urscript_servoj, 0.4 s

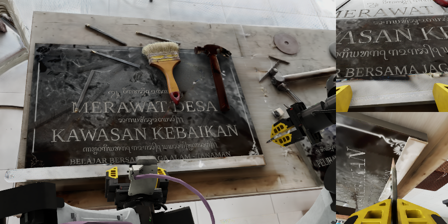R joints -27 119 103 -91 -22 34, 326 -402 118, -8 46 -88, -91 -41 -13, 6. L joints -76 127 77 -22 -63 -71, 244 -68 31, 90 8 -43, 9 -100 0, 84. Camera 2 7 719, 51 -19 -84, -1 -98 22
servoj([-0.4637, 2.0801, 1.7898, -1.5852, -0.3862, 0.5969]) # right
rq_move(240) # right
servoj([-1.3311, 2.2242, 1.3379, -0.3858, -1.1039, -1.2412]) # left
rq_move(27) # left

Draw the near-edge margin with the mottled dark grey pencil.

servoj([-0.4446, 1.9655, 1.7708, -1.5922, -0.3600, 0.3167]) # right
rq_move(255) # right
servoj([-1.3298, 2.2098, 1.3467, -0.4023, -1.1157, -1.2595]) # left
rq_move(25) # left
